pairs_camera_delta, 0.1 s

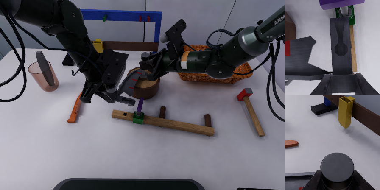R 11 -108 505, -77 -13 62, 54 -65 54, 26. L -91 0 453, 30 67 68, -24 74 -63, 24. Camera 439, 3 -65 -76

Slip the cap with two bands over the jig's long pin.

R: position x=+0 y=-1 z=-1 rotation rx=-2.7 ry=+1.4 rz=-1.4 grip=-26 | L: position x=+0 y=+0 z=+0 rotation rx=+0.0 ry=+0.0 rz=-0.1 grip=-24
